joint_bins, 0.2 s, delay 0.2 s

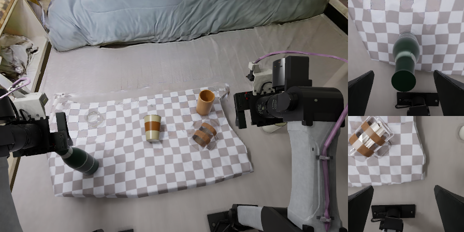R joints -12 86 112 -87 -4 -11, 279 -301 257, 48 -2 -87, -1 -100 2, 87. L joints 11 89 114 -86 4 10, 297 305 256, 49 3 -87, 1 -100 -3, 87. Camera 57 -17 755, 48 -8 -87, -16 -99 0

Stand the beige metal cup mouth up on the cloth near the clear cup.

128 128 128 128 128 128 255 112 150 145 129 126 116 255
